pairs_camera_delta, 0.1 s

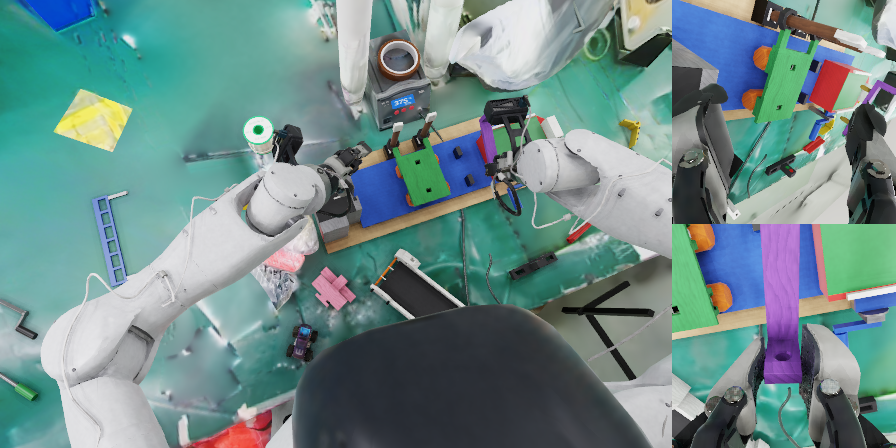R 321 -112 929, -7 -11 99, 99 -14 5, 22. L 36 -116 897, 49 -35 80, 49 -65 -58, 70. Camera 1044, 0 -22 -98

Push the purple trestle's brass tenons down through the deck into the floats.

R: position x=-37 y=+11 z=-2 rotation rx=-1.3 ry=+0.1 rz=-3.5 grip=-22 | L: position x=+0 y=+0 z=+0 rotation rx=+0.0 ry=+0.0 rz=-0.1 grip=+1
